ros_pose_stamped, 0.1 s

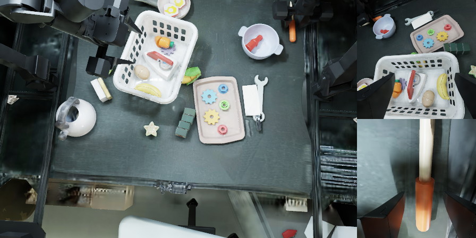R 237 -374 19, -14 0 -99, 0 -100 0, 45. L 5 130 288, 1 -68 -73, -94 25 -24, 69. Camera -294 13 896, 20 1 -98, 3 -100 0
right_pose: {position: {x: 0.2372, y: -0.3735, z: 0.0191}, orientation: {x: 0.998, y: -0.001, z: -0.070, w: 0.000}}
right_gripper: {position: 0.0445}
left_pose: {position: {x: 0.0050, y: 0.1302, z: 0.2882}, orientation: {x: 0.533, y: -0.764, z: 0.302, w: 0.204}}
left_gripper: {position: 0.0693}

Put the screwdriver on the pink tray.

right_pose: {position: {x: 0.2364, y: -0.3736, z: 0.0154}, orientation: {x: 0.998, y: 0.000, z: -0.070, w: 0.000}}
right_gripper: {position: 0.0427}
left_pose: {position: {x: 0.0049, y: 0.1301, z: 0.2882}, orientation: {x: 0.533, y: -0.764, z: 0.301, w: 0.203}}
left_gripper: {position: 0.0691}
